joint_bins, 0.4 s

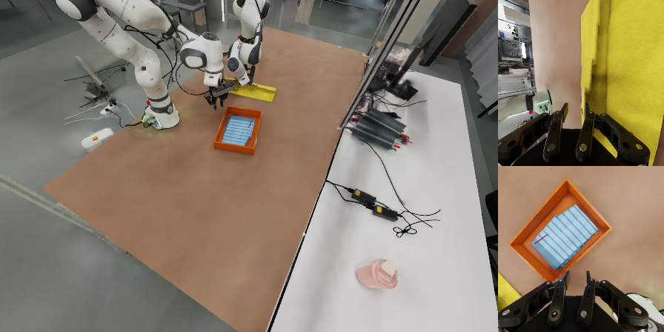R joints 43 -32 -28 -163 -18 133 56, 322 -414 171, 0 1 -100, -40 -92 -1, 39. L joints -54 57 -24 -69 22 72 -91, 233 59 73, -16 73 -66, 13 -65 -75, 40. Camera 873 -1142 877, -24 53 -81, 88 48 5

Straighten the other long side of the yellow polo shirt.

128 128 128 128 128 128 128 117 129 129 126 129 129 128 127 117
